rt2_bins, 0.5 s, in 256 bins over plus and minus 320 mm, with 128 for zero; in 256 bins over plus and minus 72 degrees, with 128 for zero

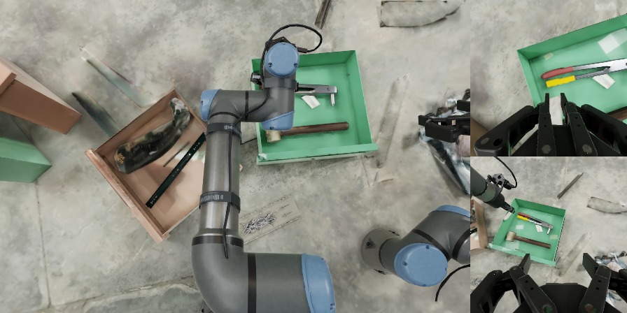R 372 -363 433, 51 0 -86, 0 -100 1, 87. L 655 -123 138, 18 -11 -98, -54 -84 0, 21. Camera 360 113 1027, 13 -5 -99, -36 -93 0

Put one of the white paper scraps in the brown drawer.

0 128 128 128 128 128 128 1 96 196 135 128 127 119 255
